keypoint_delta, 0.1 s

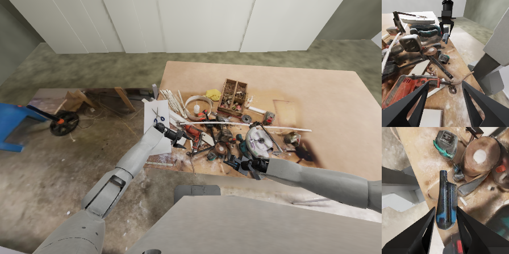R 295 863 134, -32 93 16, 43 0 90, 42. L -36 795 269, 82 47 -33, -37 0 -93, 68. Base. Camera 949, -1 90 44, 100 1 0

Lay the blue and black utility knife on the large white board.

R457487518506501510492501484 L500500500498500496502500504 B500500500
